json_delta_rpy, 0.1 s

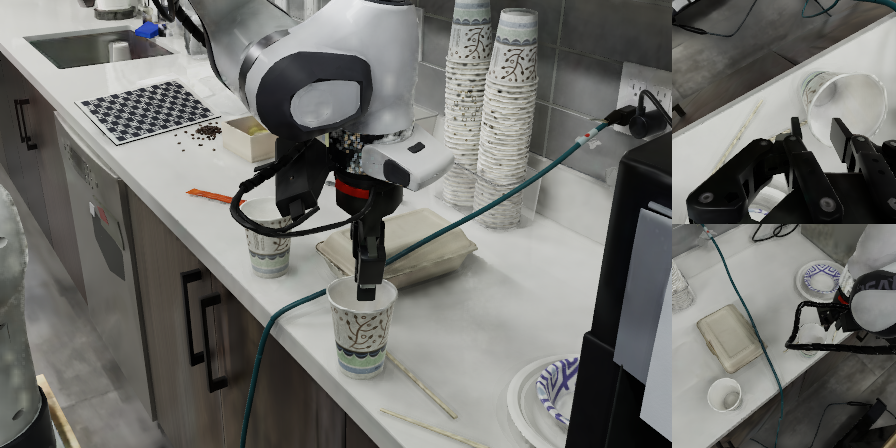R 435 41 161, 6 11 -99, 49 86 13, 32. Camera -17 -593 620, 49 75 -44, 84 -54 0

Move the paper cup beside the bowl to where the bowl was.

{"arm": {"position": {"x": 0.8, "y": 1.3, "z": -9.8}}}
